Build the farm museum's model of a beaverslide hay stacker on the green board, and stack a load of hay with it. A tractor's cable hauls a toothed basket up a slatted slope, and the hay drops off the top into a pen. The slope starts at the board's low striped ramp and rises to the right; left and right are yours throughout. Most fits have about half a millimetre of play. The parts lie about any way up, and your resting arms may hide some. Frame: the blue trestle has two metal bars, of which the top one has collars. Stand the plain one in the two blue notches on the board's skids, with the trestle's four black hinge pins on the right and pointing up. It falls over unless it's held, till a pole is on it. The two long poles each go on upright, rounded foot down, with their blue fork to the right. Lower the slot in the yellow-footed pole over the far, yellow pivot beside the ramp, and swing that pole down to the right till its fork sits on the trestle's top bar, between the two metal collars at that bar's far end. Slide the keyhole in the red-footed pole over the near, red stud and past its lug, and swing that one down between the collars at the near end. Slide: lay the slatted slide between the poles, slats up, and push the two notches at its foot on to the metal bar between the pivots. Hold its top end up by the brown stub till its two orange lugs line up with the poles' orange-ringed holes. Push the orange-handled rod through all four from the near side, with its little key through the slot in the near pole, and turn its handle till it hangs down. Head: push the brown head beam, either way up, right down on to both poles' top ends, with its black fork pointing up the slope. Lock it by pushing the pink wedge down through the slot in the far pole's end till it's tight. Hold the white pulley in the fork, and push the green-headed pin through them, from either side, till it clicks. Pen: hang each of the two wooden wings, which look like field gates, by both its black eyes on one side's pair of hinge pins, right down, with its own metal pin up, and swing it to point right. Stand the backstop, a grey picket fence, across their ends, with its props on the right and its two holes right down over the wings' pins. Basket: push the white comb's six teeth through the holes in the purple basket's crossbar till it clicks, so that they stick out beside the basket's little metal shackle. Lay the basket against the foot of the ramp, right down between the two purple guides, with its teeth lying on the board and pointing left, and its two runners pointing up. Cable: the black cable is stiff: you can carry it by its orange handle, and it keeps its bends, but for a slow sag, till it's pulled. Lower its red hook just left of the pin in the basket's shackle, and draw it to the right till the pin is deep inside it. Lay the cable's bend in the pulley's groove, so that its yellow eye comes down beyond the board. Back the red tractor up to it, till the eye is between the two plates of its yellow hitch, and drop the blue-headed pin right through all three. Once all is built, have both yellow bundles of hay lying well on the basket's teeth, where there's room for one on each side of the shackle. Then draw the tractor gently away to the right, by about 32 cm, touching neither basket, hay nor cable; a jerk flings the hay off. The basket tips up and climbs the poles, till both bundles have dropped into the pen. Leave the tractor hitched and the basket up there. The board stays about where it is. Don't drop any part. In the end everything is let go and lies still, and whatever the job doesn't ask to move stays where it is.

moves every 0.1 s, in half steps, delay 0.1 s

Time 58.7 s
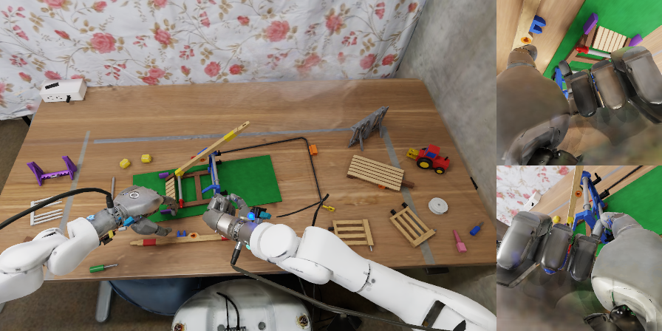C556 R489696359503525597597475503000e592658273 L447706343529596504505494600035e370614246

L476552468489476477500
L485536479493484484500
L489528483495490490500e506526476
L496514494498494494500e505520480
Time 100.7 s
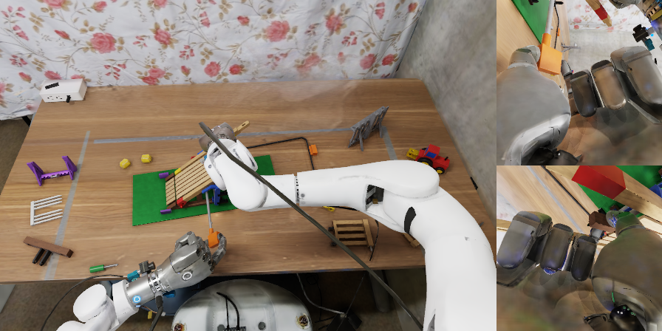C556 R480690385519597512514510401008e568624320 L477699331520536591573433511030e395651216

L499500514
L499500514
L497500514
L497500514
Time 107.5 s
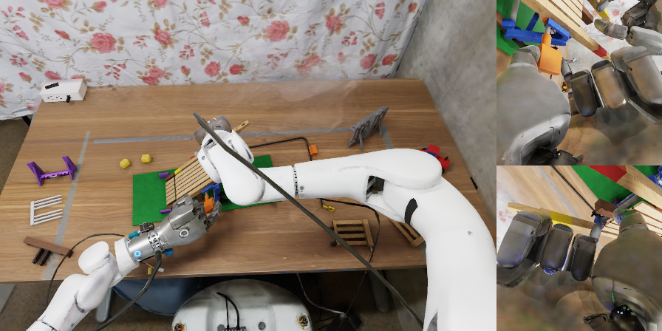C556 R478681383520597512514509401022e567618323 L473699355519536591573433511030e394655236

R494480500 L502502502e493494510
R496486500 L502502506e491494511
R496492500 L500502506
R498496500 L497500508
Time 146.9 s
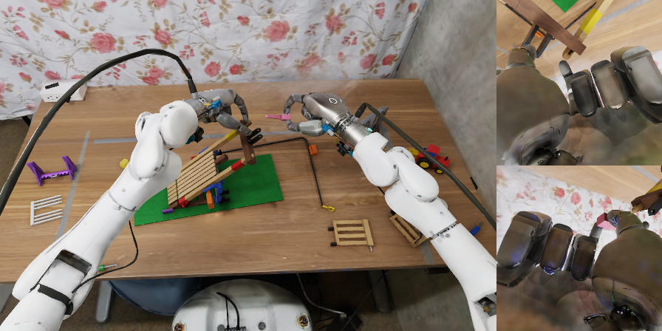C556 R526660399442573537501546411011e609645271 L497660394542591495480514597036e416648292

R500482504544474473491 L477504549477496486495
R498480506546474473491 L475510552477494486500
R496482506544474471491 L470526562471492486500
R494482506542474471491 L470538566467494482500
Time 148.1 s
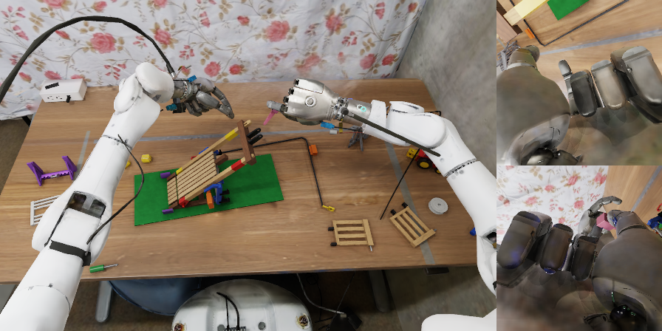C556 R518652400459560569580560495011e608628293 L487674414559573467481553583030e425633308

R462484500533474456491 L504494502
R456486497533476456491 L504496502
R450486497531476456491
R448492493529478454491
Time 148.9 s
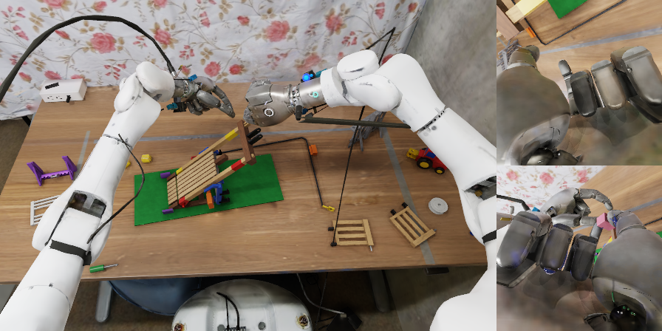C556 R504652401480550584595489529011e598614310 L487673415560573467481552583030e426633308

R433504490523490449491
R437506490521494451491
R441510490517496461491
R446510491512498469491e425462539
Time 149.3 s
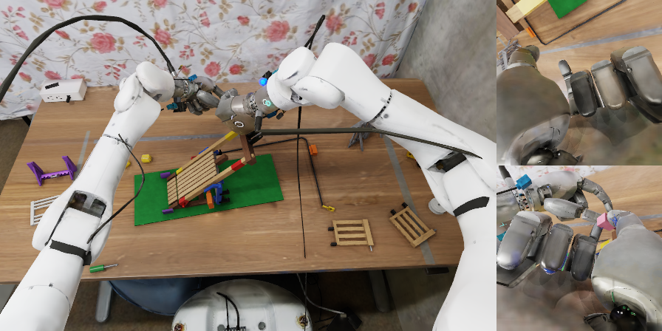C556 R493653400492542590585455528011e586608320 L487673415560573467481552583030e426633308

R464512496508500476491e446464527
R476506500507500482491
R490504501505500490491
R494504498
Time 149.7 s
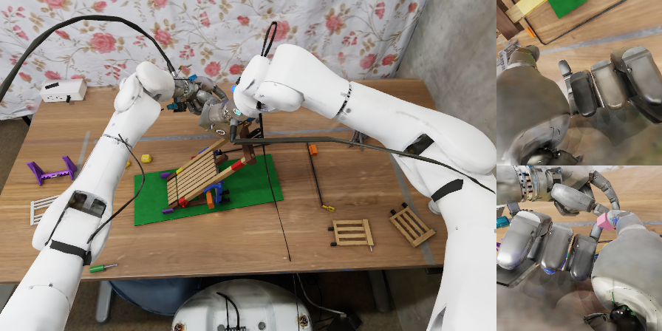C556 R488655400497539592579444526011e577604324 L487673415560573467481552583030e426633308

hold
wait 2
R502504500504504504491
R506508498507508508491
R507514492505508508491
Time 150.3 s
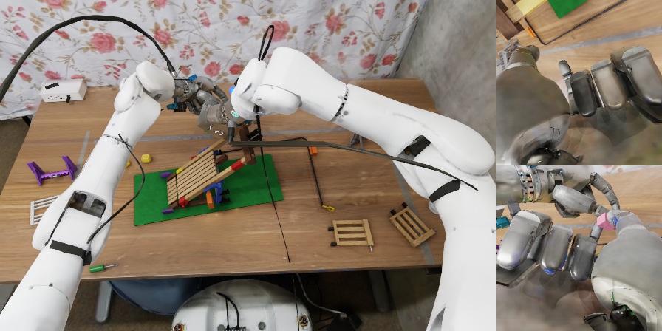C556 R489655400499535594580445522011e577605324 L487673415560573467481552583030e426633308

R504510494e512504495
R500504496e508488501
R504498504
R504500502
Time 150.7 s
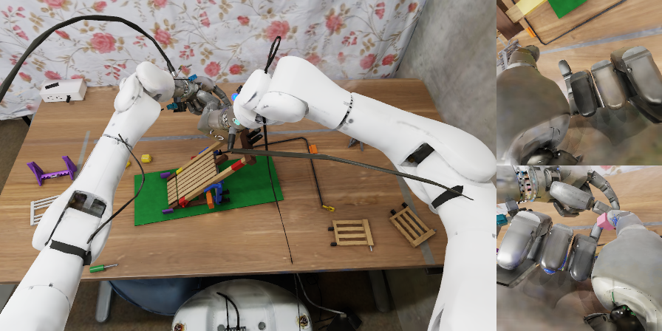C556 R489656399499534594582446520011e579607323 L487673415560573467481552583030e426633308

hold
hold
hold
hold
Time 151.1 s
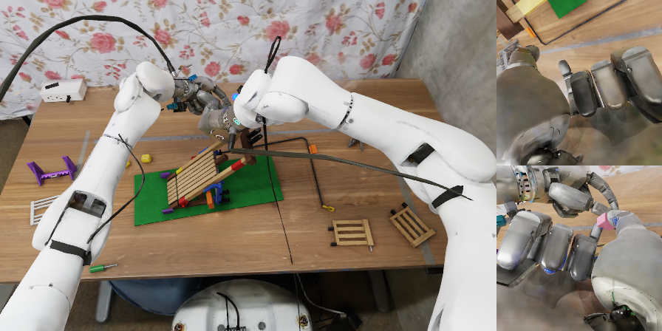C556 R489657399500534594582446520011e579607323 L487673415560573467481552583030e426633308

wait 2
R500500502
R502502502
R502504502
R504506502e508476503
R504508500e510470503
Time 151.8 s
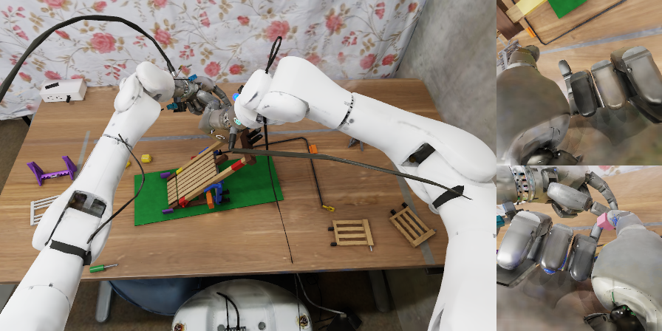C556 R489658399499535594582447521011e579606323 L487673415560573467481552583030e426633308

R512504507
R512506505
R512510503
R506508502
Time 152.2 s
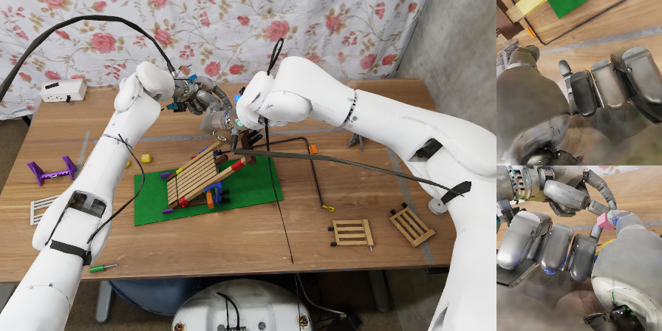C556 R490658400500534594582446520011e581603323 L487673415560573467481552583030e426633308

R504510500e506480500
R504508498e504480500
R506502502
hold
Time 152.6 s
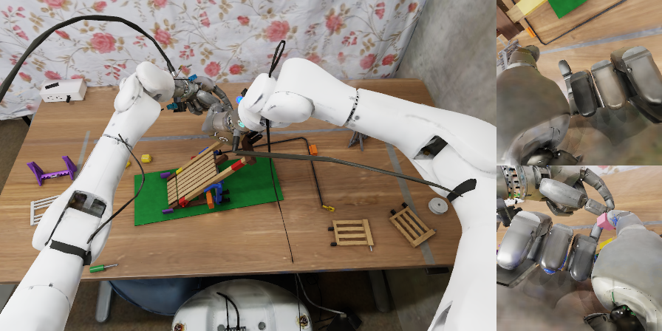C556 R491659400500534594582446520011e582601323 L487673415560573467481552583030e426633308

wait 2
R502504500
R504508500
R508510501
R508512501
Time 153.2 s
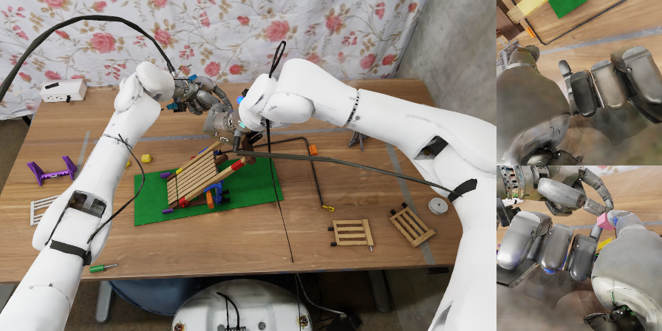C556 R492660400500534594582446520011e583601322 L487673415560573467481552583030e426633308

R508512501e508488499
R508512501e508486499
R510512501
R510514501
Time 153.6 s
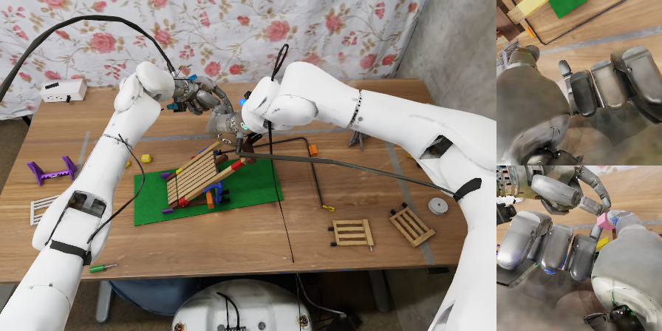C556 R493662401500534594582446520011e584600322 L487673415560573467481552583030e426633308

R508512501
R508512499
R510512499
R508512501
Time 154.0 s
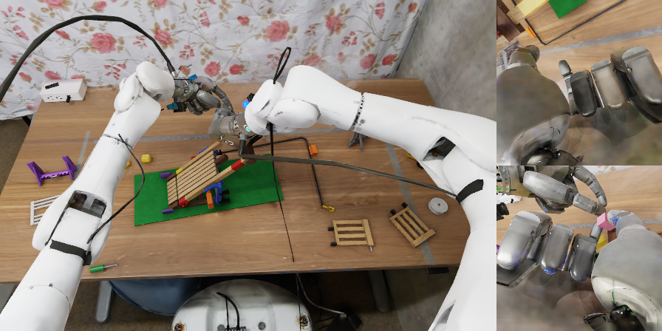C556 R494664401500534594582446520011e585600321 L487673415560573467481552583030e426633308

R506510500
R504508498
R504508498
R504506498
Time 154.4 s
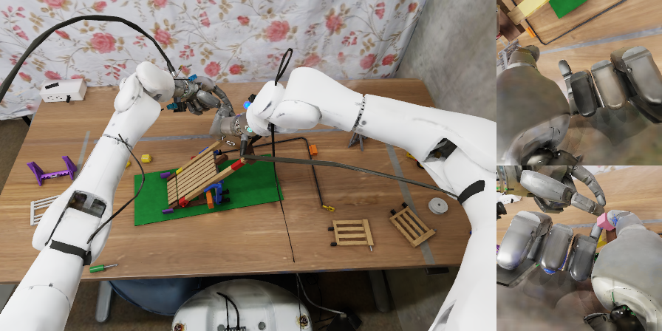C556 R495664401499534594582446520011e586601321 L487673415560573467481552583030e424635306

R504506498
R504506498
R504506498
R504506498
R502506498
R502506498
R502504498
R502504498
R502504498
R502504498
R502504498
R502506498
R504506498 L485506485502500500500
R504506498 L470512468506498500500
R504506498 L438530438508498503500
R504506498 L419538415512498503500
R502504498 L406544402514498503500
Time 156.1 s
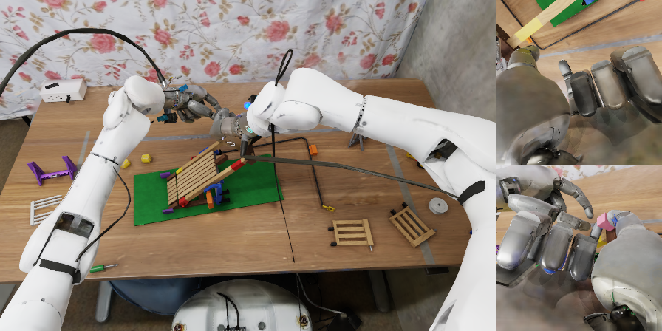C556 R495664401499534594582446520011e586601321 L477677404559576473480547586030e415643295

R500502500 L408542398516498503500
R500502500498500500518 L406542398516500503500
R500502500498500500518 L404542398516500503500
R500502498498500500513 L400544397514498505500
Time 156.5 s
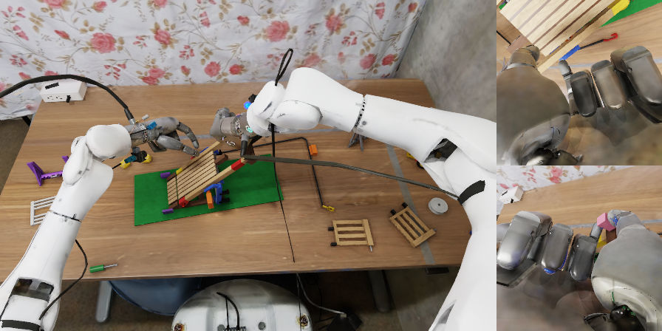C556 R495665401500535594582446520023e586601321 L459686385557580481479536591030e401653269

R496494500 L400542397514496505500
R495488488 L400542397514496505500
R495484478 L398544397514498505500
R501474460502502504500 L396546397514498505505
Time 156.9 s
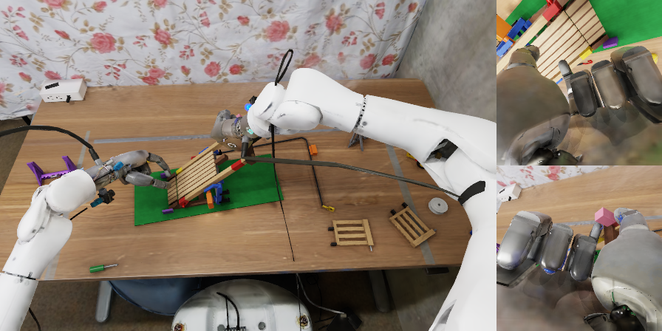C556 R495664399500535594582446520024e587601320 L440694365555583491477526594030e392653243

R505468446e529484488 L394546397514496505505
R541452457497516520506e562486468 L393548395514496505500
R578436479494530534506 L393548395512496505500
R607440493491542540508 L391550395512496505500
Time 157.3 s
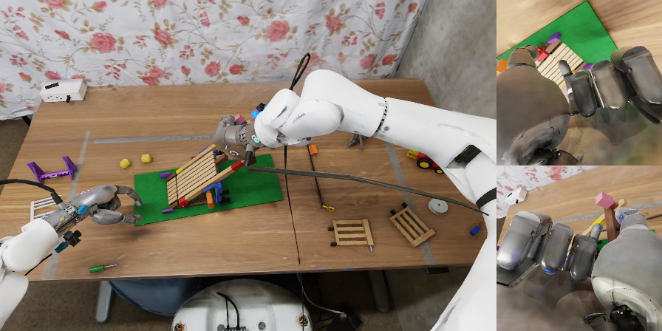C556 R503657390506540592590458513029e597600313 L422702345553585501476514596033e390648221

R607454487489542543506 L392548397514496505500
R611468485489542543509 L400546403512496505500e497472450
R615476485489544543506 L408542410510496503500e494476466
R613486481489544541508 L423536427506498502500
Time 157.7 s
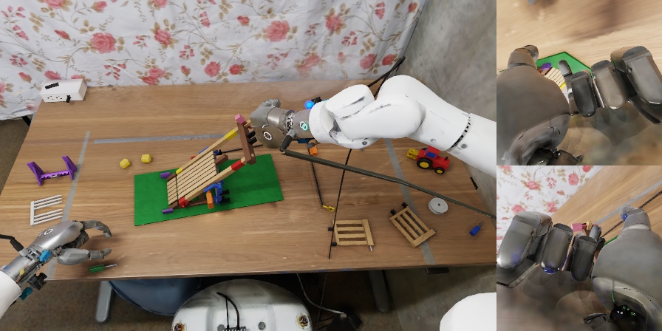C556 R524651386517552584598488487038e615599294 L404710327552585510475504597033e391644210

R613492481489544541506 L434532440506496504500
R612502479487542541509 L455518459504498504500
R614508479487542541506 L468512470502498500500
R622514472485548551508e513624367 L483506487
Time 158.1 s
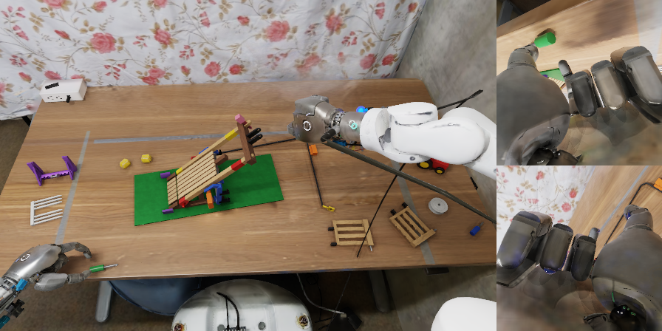C556 R540651383523562575594508465048e624600277 L395714318551585514473500596033e390643208

R659516466480562563506e504672346 L490504495
R697524459477576577509e496694317
R755536454472592586507e490696287
R806556452466604592509e483684264
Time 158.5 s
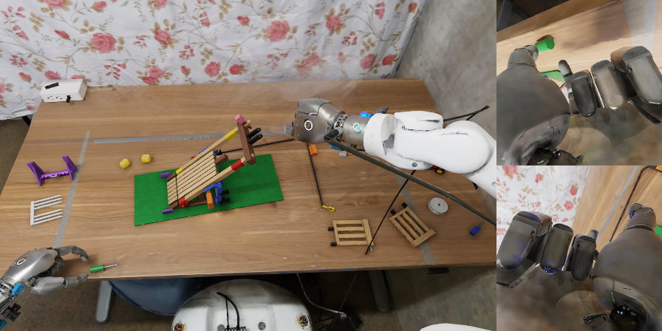C556 R538651382516569571588522458058e623615269 L394714317551585514473500596033e390643208

R844576446462612594507e473664258
R861598441460614592509e465638265
R849612436460608586507e459606293
R799618437465594574505e456572343
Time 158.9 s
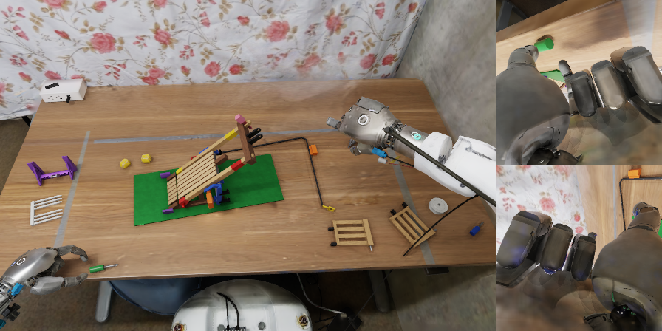C556 R577660377507587550540543419069e619635248 L394714317550585514473500596033e390643208

R703600453475566552500
R618574474485544545500
R618578478485546543500
R616588475485546543500
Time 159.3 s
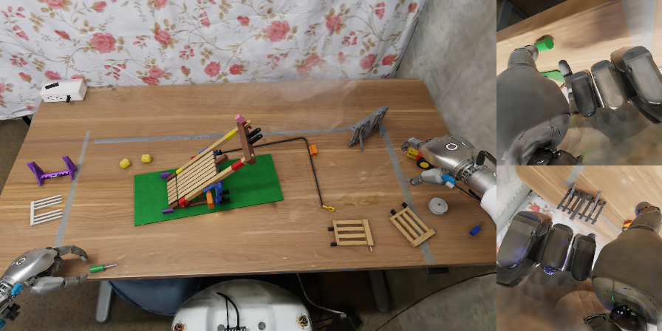C556 R610678369492593536491535407070e613645232 L394714317550585514473500596033e390643208

R614590477485544543500
R610596479487542543500
R605598481487542541500
R593596482488538537500
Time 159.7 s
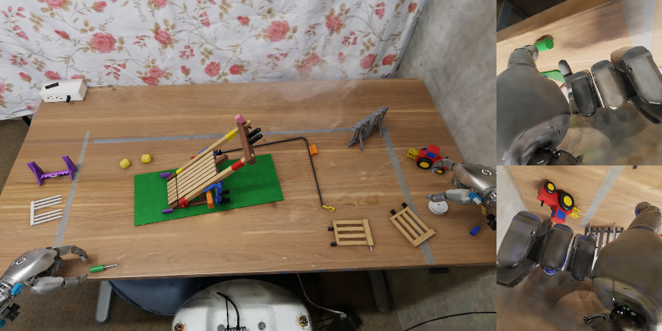C556 R631696365474591532456518412070e609649232 L394714317550585514473500596033e390643208

R583588485490532533500
R563574490492524526500
R547564493493520520500
R530540500497512512500
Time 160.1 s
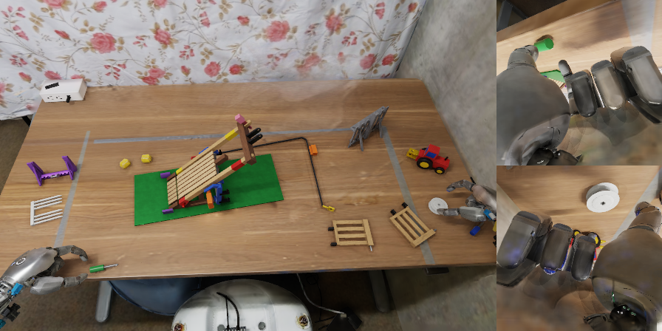C556 R644712362463588531439503421070e607652238 L394714317550585514473500596033e390643208

R522528501499508508500
R512510503500504504500
R504502504
R502496506
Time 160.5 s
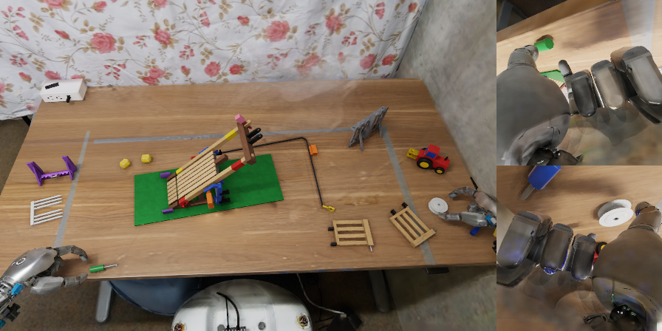C556 R647716361461587532436500423070e607652241 L394714317550585514473500596033e390643208

R500496504
R502496502
R502496502
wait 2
R496508504502500500490 L508510503500500500493
R490518505502500500490 L514518505500498500493
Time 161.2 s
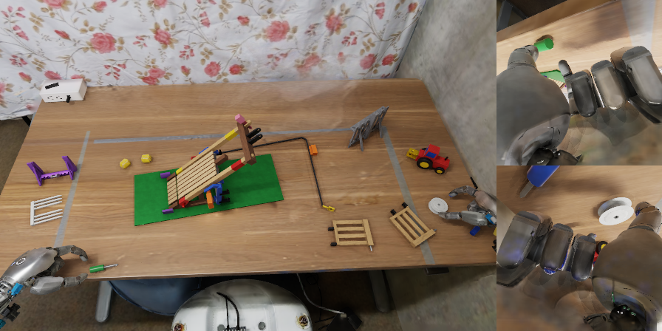C556 R647716362461586533436501423068e607652241 L394715317550586514473500596031e390643208

R486524505500500500495 L518520505
R486524503 L518516503
R492516503 L512510505
R492516501 L510510505
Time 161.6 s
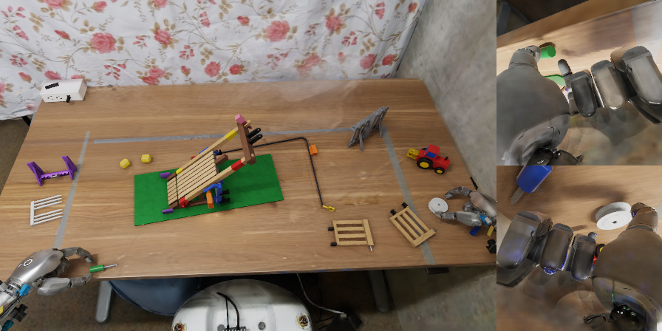C556 R645719363462586533436501423062e606653242 L396718318550586514473500596027e392645209

R492516503 L510512505
R492512501 L508510501
R492512501500500502494 L508510501500498500494
R492512501500500502494 L508510503500498500494
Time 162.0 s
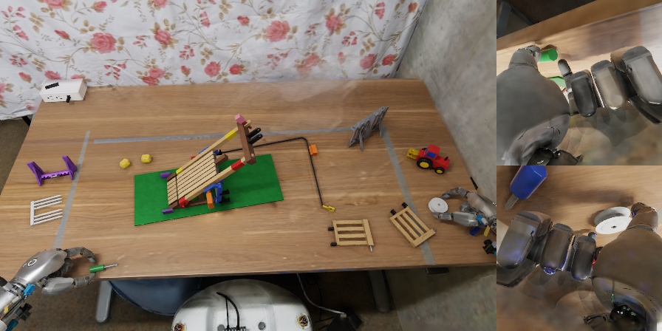C556 R644721364461586533436501423059e606654243 L397720318550586514472500596024e392646209

R494512502500500500460 L508506503500500498477
R496508500500500500460 L506502502500500498480
R498508498498500500460 L502500500500500500491
R496508496498500500460 L502500500500500500491
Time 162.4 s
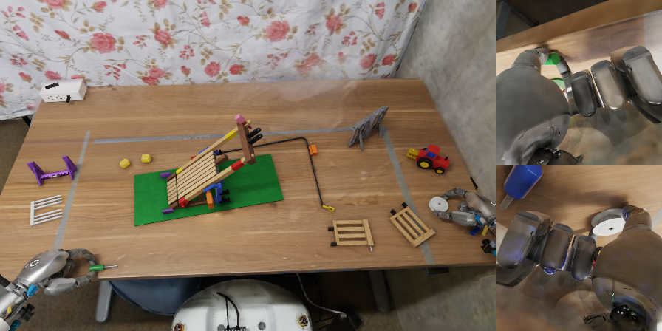C556 R644721364461586533436501423043e606654244 L398721318550585515472500596012e393646209

R496508496498500500460 L502500500500500500491
R496508496
R496508496
R496508496
R496508496
R496506496
R498506496
R498506496
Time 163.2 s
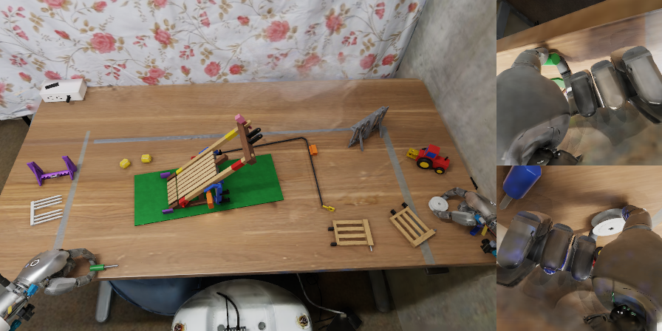C556 R644721364462586533436501423043e606654243 L398721318550585515472500596012e393646209

R498506496
R498506496
R498506496
R498506496
R498506496
R498506496
R498486498 L500480500
R498468498 L500458500
R492444501504498498490 L498432504498498496491
R485420509510496495490 L498418506495498492491
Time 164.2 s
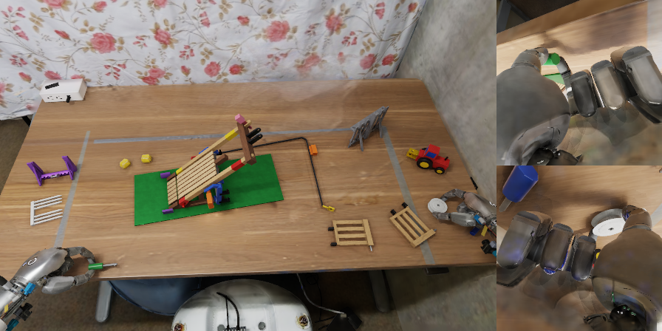C556 R642718363461587531437500422043e605654240 L398714318552585514471502596012e392643206

R445418516523488485490 L505394518485492477491
R409424520533480478490 L512378529476486464491
R381430516538476474490 L530380532473486458491
R377428516540476473490 L540388533471484456491
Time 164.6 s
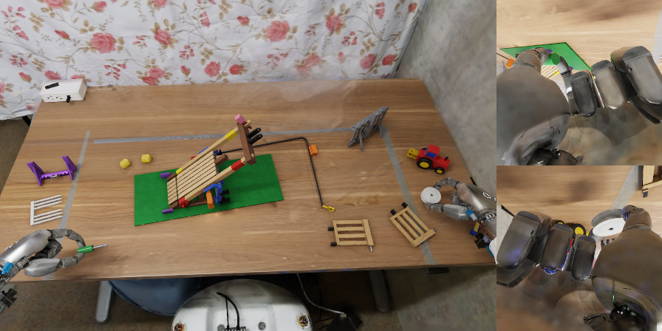C556 R627706366470585543448523418043e602656231 L400691324570571509465524591012e388636202

R375426518540474474490e481502459 L550400535471484454491
R375426518538474474490e488500469 L556404536471484454491
R375428518538474474490 L562412538471484454491
R371426518540474474490 L566418538471484454491
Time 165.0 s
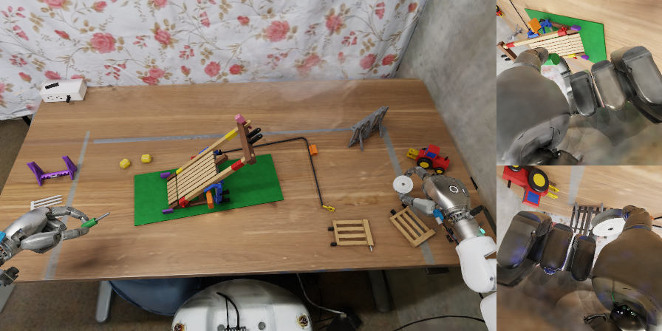C556 R603694368477578559470552420043e597657224 L411672331589544507467555577012e385631202

R373426518538474474490 L572426541473484454491
R373424518538474476490 L576432541473484454491
R374424520540474474490 L584440541471484454491
R374422520540474474490 L588448542471484454491
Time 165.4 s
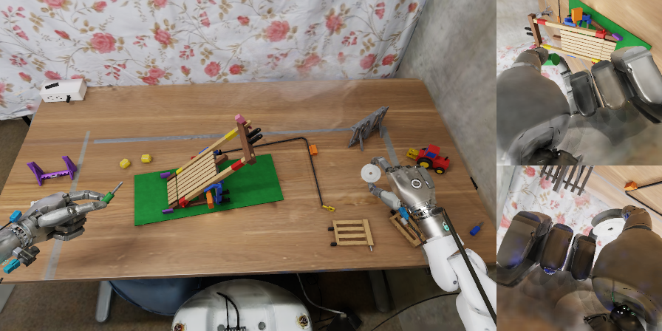C556 R578683371480565573497574433042e594659224 L425659339598513514482579558012e384634208

R374420520540474476490 L595458542473484454491
R374420520540474476490 L597466544473484454491
R374420520540474474490e515502547 L605476543471484454491e520556557
R374420520540474474490e518500555 L611482545471484454491e526556556
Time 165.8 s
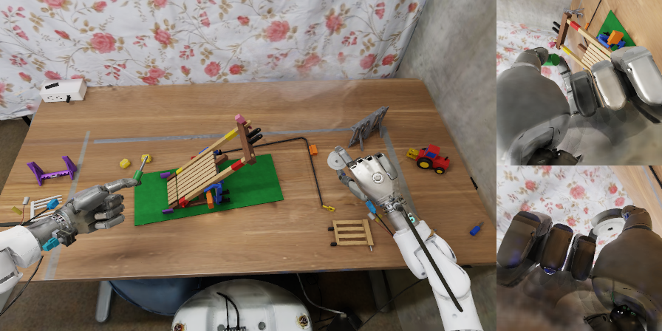C556 R554671374478549584522587455043e594661230 L444652348595483527505592539012e387644217

R373422518538472474490 L619496544471484452491
R373422518538472474490 L626500542471484450491
R387424517536476476490 L634508541471484450491
R397428515533478480490 L642514541471484450491
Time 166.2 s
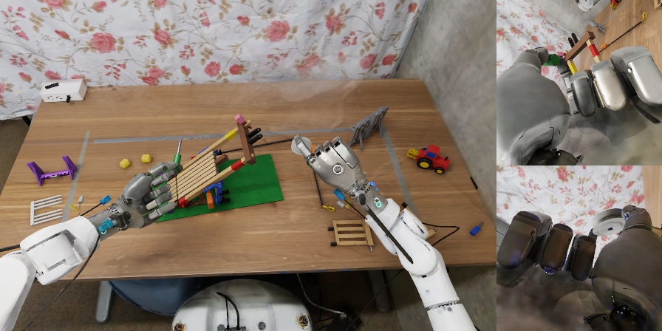C556 R530660377471534590544588482043e595662241 L466653358580461546532592522012e398656227

R417440511527480484490 L648522540471486450491e597566542
R431448510523484487490 L650526538471486450491e608558539
R455462509517490491490 L636538533473488458491
R470470506512492495490e510490533 L629540526476490462491
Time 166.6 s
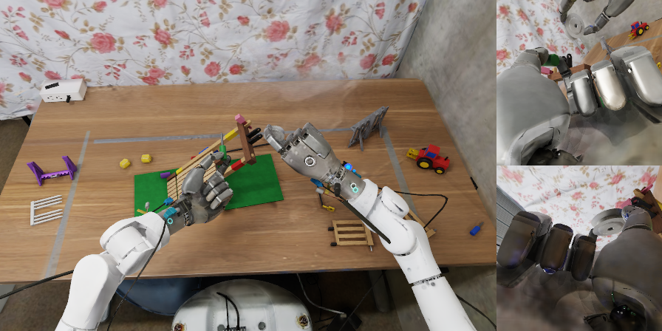C556 R516652379464524590554584499043e595662251 L492657366558448563559580511012e418668234

R488480503506496496490e513490519 L601542523482492473491
R496486502 L583540515485494479491
R500488500 L553530513491496487491
R502486500 L538520508495498492491e519502511
